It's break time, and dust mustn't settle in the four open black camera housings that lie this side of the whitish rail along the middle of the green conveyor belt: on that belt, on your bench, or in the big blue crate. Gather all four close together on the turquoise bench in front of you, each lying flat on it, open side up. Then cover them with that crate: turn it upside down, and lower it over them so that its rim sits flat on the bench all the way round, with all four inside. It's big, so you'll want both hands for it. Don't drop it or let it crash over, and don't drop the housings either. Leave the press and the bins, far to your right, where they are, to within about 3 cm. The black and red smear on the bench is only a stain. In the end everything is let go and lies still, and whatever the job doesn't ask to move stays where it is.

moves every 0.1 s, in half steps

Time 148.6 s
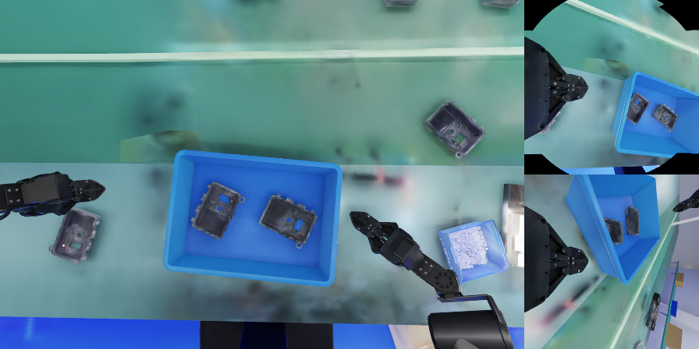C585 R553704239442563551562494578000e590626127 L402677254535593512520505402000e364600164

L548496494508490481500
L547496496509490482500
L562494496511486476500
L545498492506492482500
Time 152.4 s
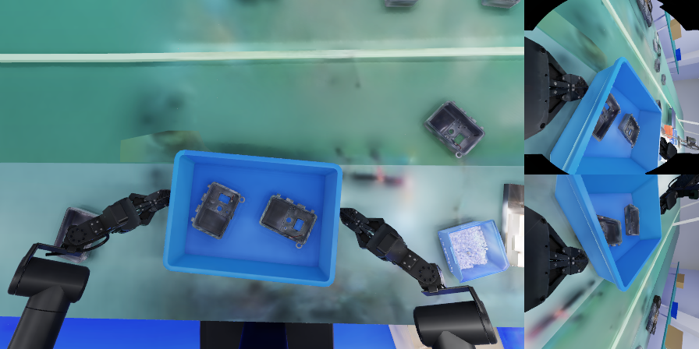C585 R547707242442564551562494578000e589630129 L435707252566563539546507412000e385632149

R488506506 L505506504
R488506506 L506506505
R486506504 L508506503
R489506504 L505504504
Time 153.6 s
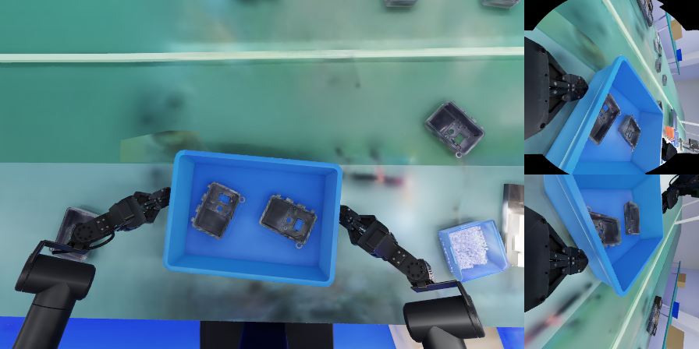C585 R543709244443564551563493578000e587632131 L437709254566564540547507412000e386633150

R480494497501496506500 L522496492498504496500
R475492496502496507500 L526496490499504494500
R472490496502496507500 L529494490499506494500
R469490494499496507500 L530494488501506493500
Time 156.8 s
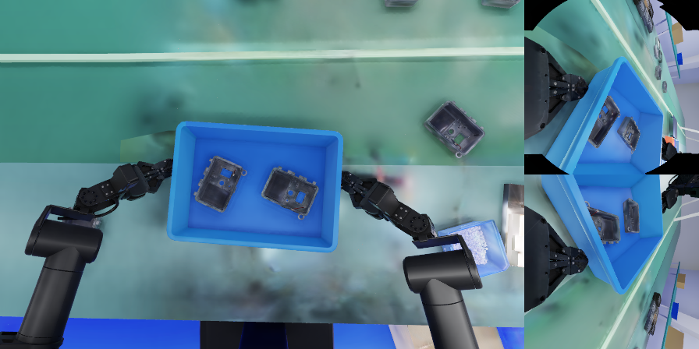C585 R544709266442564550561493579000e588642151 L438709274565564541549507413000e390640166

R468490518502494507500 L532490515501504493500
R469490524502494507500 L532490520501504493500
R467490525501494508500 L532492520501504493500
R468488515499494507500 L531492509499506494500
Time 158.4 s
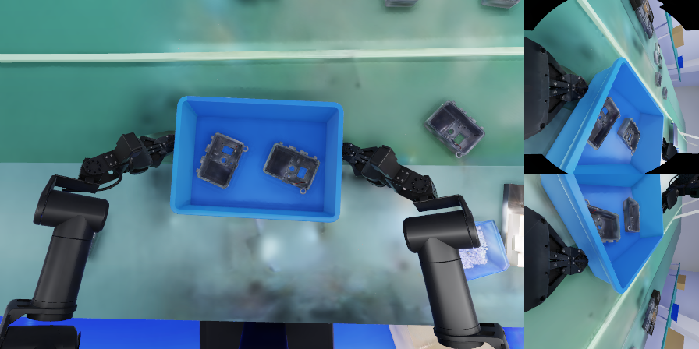C585 R545709286441564549559493581000e587645170 L439709291564564542551506414000e395643181

R466490524502494507500 L534490522501504493500
R465490526502492507500 L534488522502504494500
R463488514502492507500 L534488512502506494500
R465488516502494507500 L533490513502506494500
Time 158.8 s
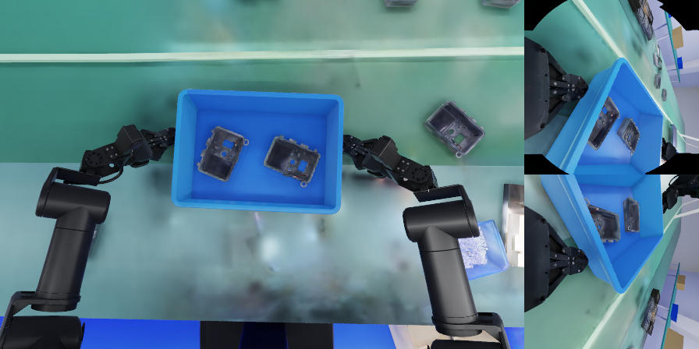C585 R546709291440564549558493581000e586646175 L439709295564564543551507414000e396643185

R464490520501494506500 L534490519501506496500
R465490526501494506500 L534488522501504496500
R465488526501492508500 L534488522501504493500
R463490514502492507500 L534490512501504493500
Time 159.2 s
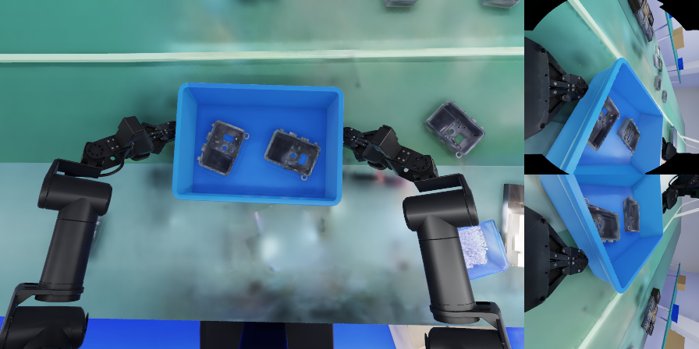C585 R546709296440564548558494581000e585645180 L439709299564564543552506415000e398643189

R465488516502494507500 L534488514502506494500
R464490520502494507500 L534488519502506494500
R463488527502494507500 L534488524502504494500
R463488527502492507500 L534488524502504494500
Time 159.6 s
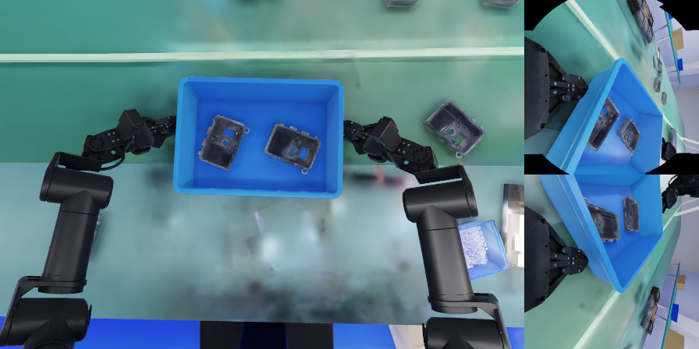C585 R546709301440564548558494581000e584645185 L440709304564564544552506415000e400643193

R462488516502492507500 L534488514502506494500
R462488516502494507500 L534488514501506496500
R463490521502494507500 L535488520501504496500
R463488527503492505500 L536488526502504494500
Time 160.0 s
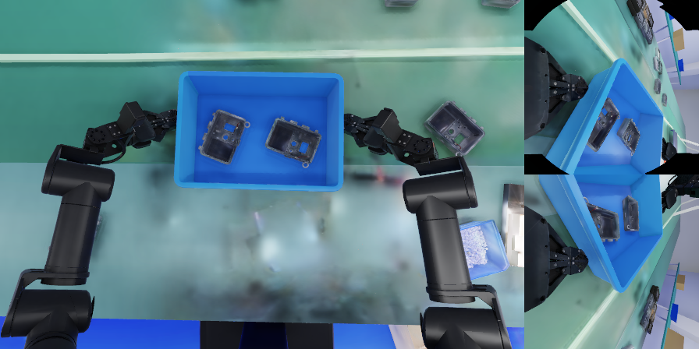C585 R546709305439564548557494582000e583644190 L440709308563564544552506415000e401642197

R463488527502492504500 L536488526502504494500
R462488516501494506500 L534486514502506494500
R462488516502494507500 L533486516502506494500
R463490521502492507500 L534488522502506494500
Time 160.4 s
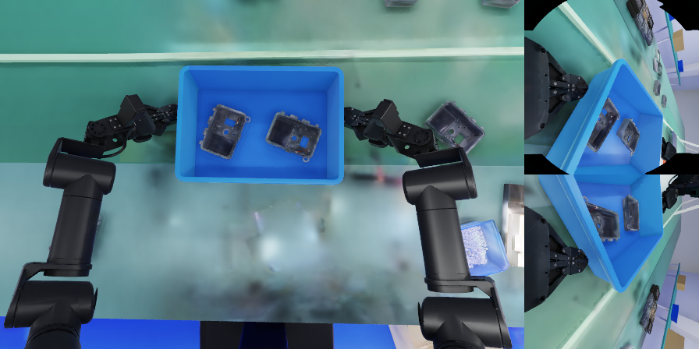C585 R546709310439564547557494582000e581643195 L440709312563564544553506415000e403641202

R462488529502492507500 L535486527504504495500
R464488530503494505500 L536486526501504496500
R462488516503494505500 L536486516502506494500
R462488516502492507500 L535486517502506494500
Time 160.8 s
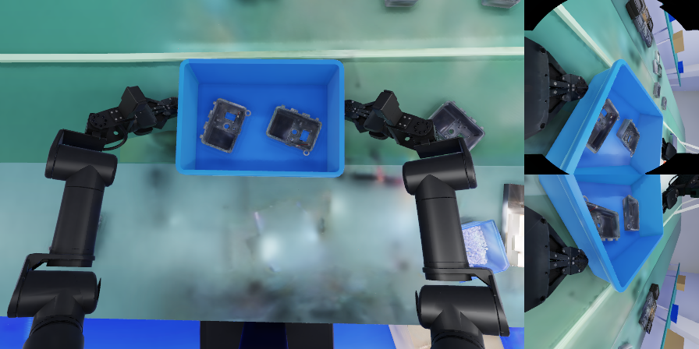C585 R547709314439564547556493582000e580642201 L440709316563564544553506416000e406640207

R463488524502492507500 L535486520502504494500
R463488524502494504500 L535486520504504495500
R473490512 L523488513502504497500
R483492505502498504500 L511492506501502498500
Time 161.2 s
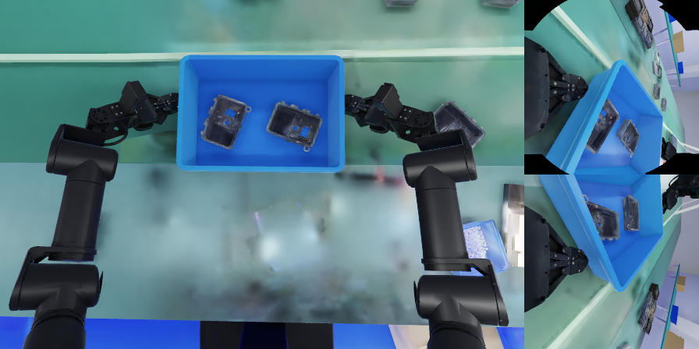C585 R547709318439564546556493583000e578640205 L441709319563564545553506416000e407639210

R484494500 L510492503
R492496501502500501500 L503494502
R502498501 L493496502500500500500
L493498502
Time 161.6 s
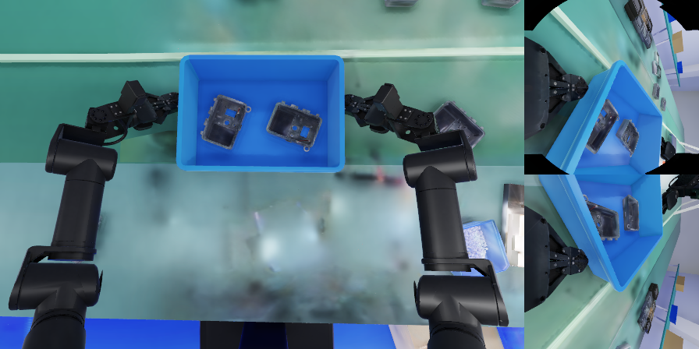C585 R547709318438564547556493583000e579640205 L440709319563564544553506416000e407638210

R514488501 L480490502
R530480501 L468480502
R544472502 L453472504
R547470502 L453466504
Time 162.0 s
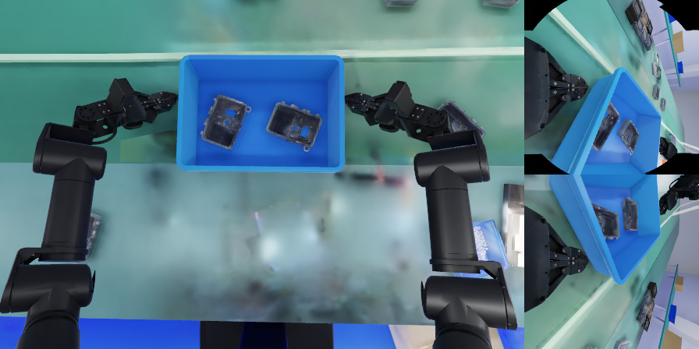C585 R553705318438563546555493583000e581639205 L434705319563564544553506415000e404637210

R529482502 L471478505
R510496500 L489490504
hold
hold
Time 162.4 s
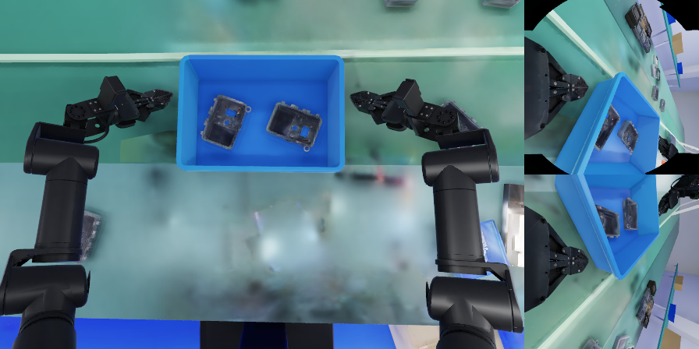C585 R555704318438563547555493583000e583638204 L432704319563564544553506416000e402636208

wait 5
R499488502497500498500 L490488484500498500500
R497476500497500495500 L480476467499496502500
R497456500496496492500 L466464440498492503500
R498448496495494491500 L461454423496490502500
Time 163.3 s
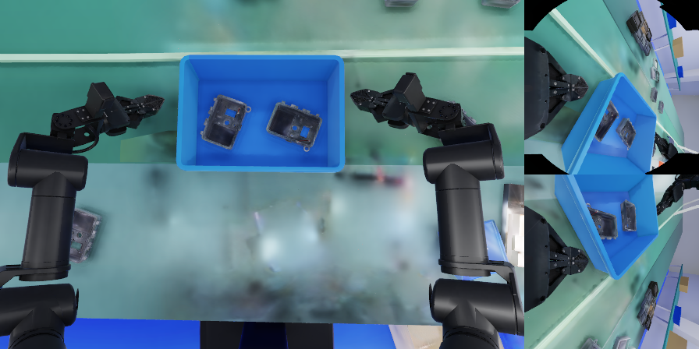C585 R555698317440567544555495584000e584637204 L427696312560565546557505418000e395637198

R496438502496494489514 L456448414496488502500
R490436503494494488506 L456448414496488502500
R484436500493494487507 L454448413495488503514
R480434502493494487500 L454446413495486503506
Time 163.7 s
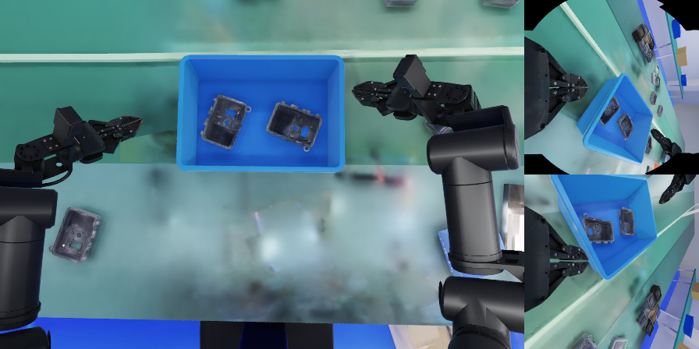C585 R553686317444574537551496586006e587634206 L418684295555567550565503424004e385635179

R473434502494492485511 L454444413496484505507
R470434499496492486510 L451446413495484503500
R467434500496494489511 L451446413495484503509
R469434501496496492507 L450444415495484503508
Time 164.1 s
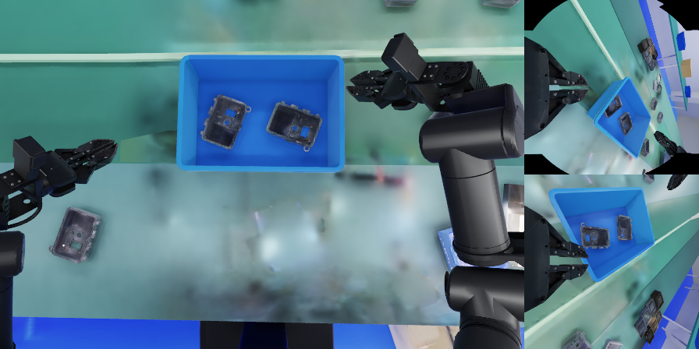C585 R547674316449580531548496588017e588630211 L408672278548570554573502432011e381630161

R469434501498496493508 L454444416495484503512
R472436500499496492506 L453446417495484503509
R479462501498496493511 L466468440496488502513
R483484502499496494509 L477490464496492502509
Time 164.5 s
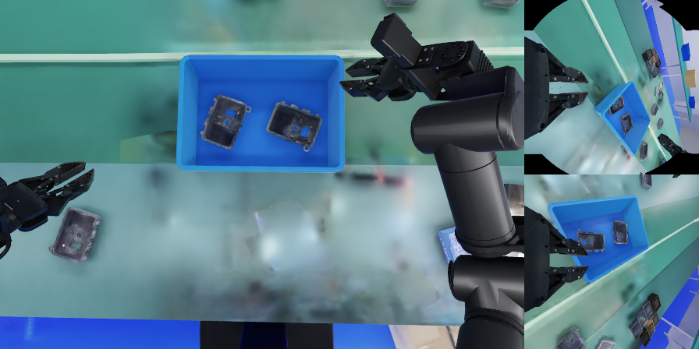C585 R541664316452583528546496589027e587626217 L400663265541572556579501439025e382628149

R487500500498498496506 L485502470497494500506
R484500498 L487500472499494502500
R486498499498498496500 L484502472497494500500
R486498499 L484500472
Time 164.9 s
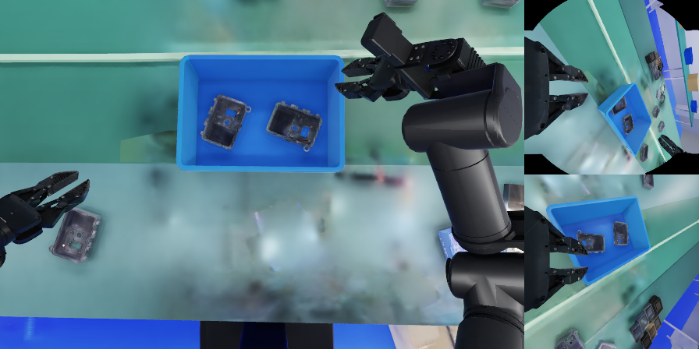C585 R539664315454584527545496589031e586625218 L398663259539573556581501442028e384627144

R486498499498498496500 L484500472499494502500
R493500499 L489502481
R492504501500498497506 L490510484497496500507
R493508499500500497506 L488516480497496500507
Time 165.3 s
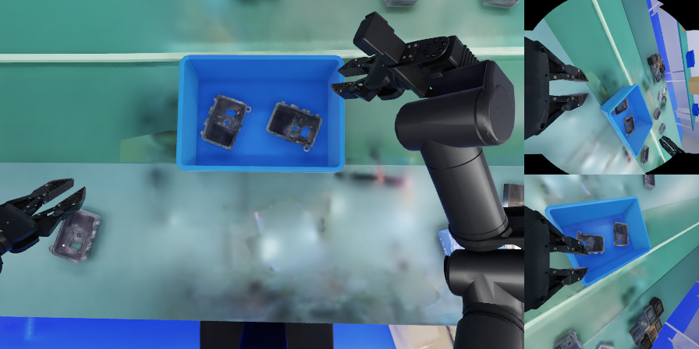C585 R537665315455585526544496590033e585624219 L395663256537574557583501444032e386627140

R488510499498500496505 L487520477497496500505
R488510499 L486520476497496500500
R487510500498498499500 L486520476499494502500
R492512501500498497500 L484520475499494502500
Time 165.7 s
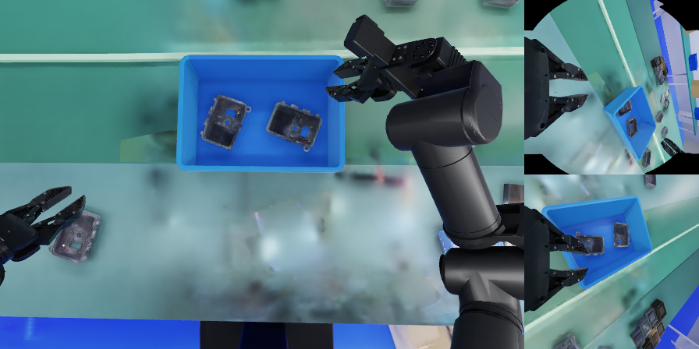C585 R535667314456586524544497590036e583625220 L393667251535574557585501447035e388627136

R492512501498498496500 L489520476497496500500
R490510500 L487518477
R490512500500498497505 L487518477497496500507
R493516499500498497505 L486520476497494500507
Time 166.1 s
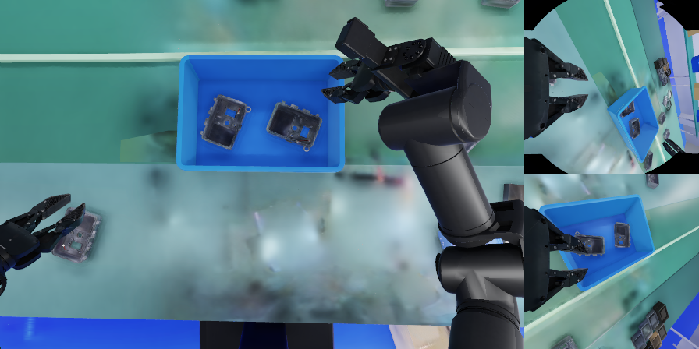C585 R533669314457587523543497590038e582625221 L391670247534575557586500449038e391626131

R491520498 L486520476499494502506
R491520498498498496500 L483520476499494502500
R491522498 L484522475
R490518500 L484522475497496500500
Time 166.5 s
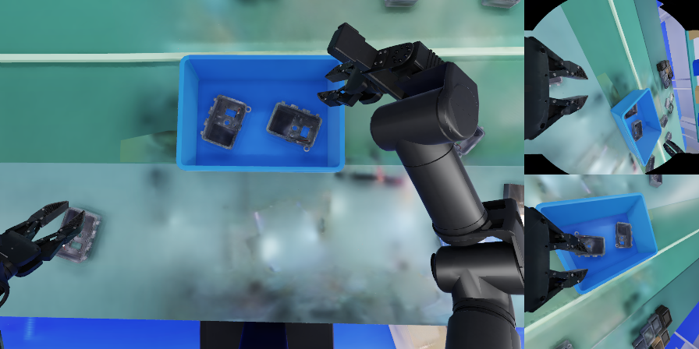C585 R531672314458588522542497591041e580626221 L388673243532575558587500451042e395626127

R492518501498500496500 L484522475497494500500
R491520498 L486518479497494500500
R490516500 L486520476497494500500
R493516499500498497500 L486520476
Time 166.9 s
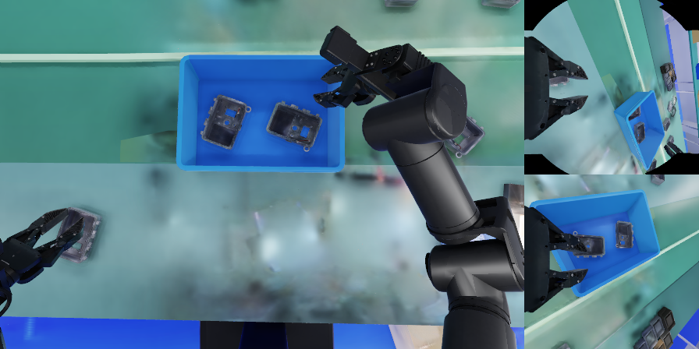C585 R529676314460589521542497591041e578627222 L386676239530576558589500454042e397625124

R491522498 L484520475497496500500
R491522498498498496500 L484520475496494502500
R491520498 L484520475
R491518498498498496500 L487520474499496502500
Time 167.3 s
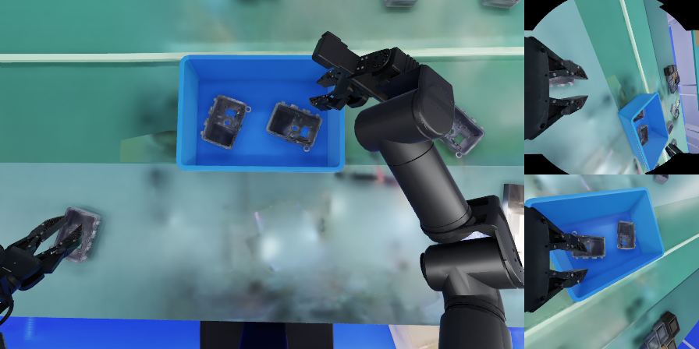C585 R527680313461590519541498591041e576627222 L384680235528577558590500457042e400624121

R492518501 L485522473
R492516501 L486520476497496500500
R493516499500498497506 L486520476497494500505
R493518499498498496506 L486518476497494500505
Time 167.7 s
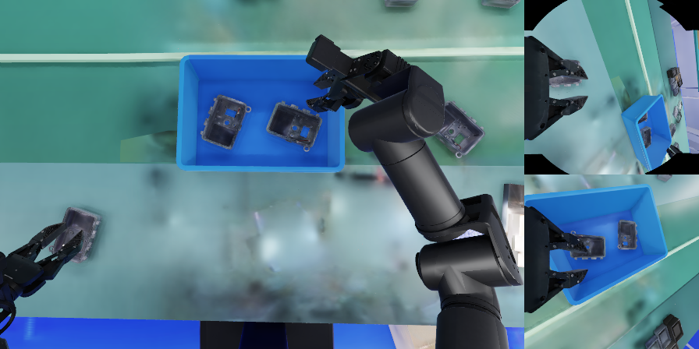C585 R526683313462591518540498591043e575628222 L381683231526577558591500459045e403623119

R491518498498498496505 L485520473
R492516501 L484520475499496502500
R493516502500498497500 L485522473
R493518499498498496500 L485522473497496500500
